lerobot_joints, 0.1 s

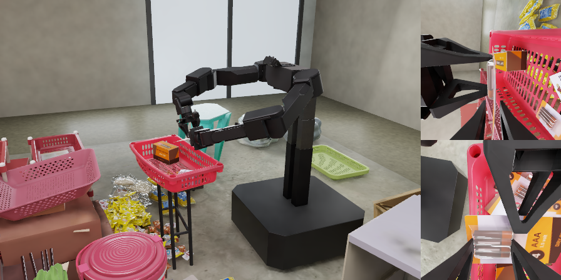R joints -85 7 96 -46 -86 63 61, 520 30 191, -16 32 -93, 98 20 -10, 45. L joints 71 -37 -93 73 -19 1 39, 541 71 188, 17 -93 -32, -13 30 -95, 17. Camera 1013 1695 797, -31 -89 -34, -94 33 0
{"right_j1.pos": -84.6, "right_j2.pos": 7.3, "right_j3.pos": 96.1, "right_j4.pos": -45.5, "right_j5.pos": -86.3, "right_j6.pos": 62.7, "right_j7.pos": 61.5, "right_grip.pos": 45, "left_j1.pos": 71.3, "left_j2.pos": -36.5, "left_j3.pos": -93.1, "left_j4.pos": 73.0, "left_j5.pos": -19.5, "left_j6.pos": 1.4, "left_j7.pos": 39.1, "left_grip.pos": 17}

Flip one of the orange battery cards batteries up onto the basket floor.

{"right_j1.pos": -84.7, "right_j2.pos": 7.6, "right_j3.pos": 96.1, "right_j4.pos": -45.7, "right_j5.pos": -86.2, "right_j6.pos": 62.7, "right_j7.pos": 61.4, "right_grip.pos": 36, "left_j1.pos": 71.3, "left_j2.pos": -36.5, "left_j3.pos": -93.1, "left_j4.pos": 73.0, "left_j5.pos": -19.5, "left_j6.pos": 1.4, "left_j7.pos": 39.0, "left_grip.pos": 20}
